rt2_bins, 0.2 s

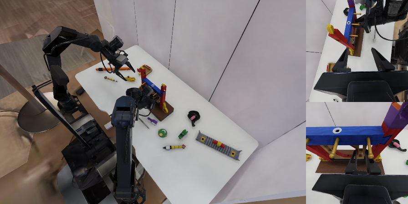R 416 -47 124, 94 2 -34, 2 -100 0, 25. L 352 116 222, 26 -70 -66, -97 -19 -17, 69. Camera 30 -471 900, 37 43 -82, 76 -65 0

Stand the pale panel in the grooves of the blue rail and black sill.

0 129 128 128 128 125 127 255 128 128 128 128 128 128 70
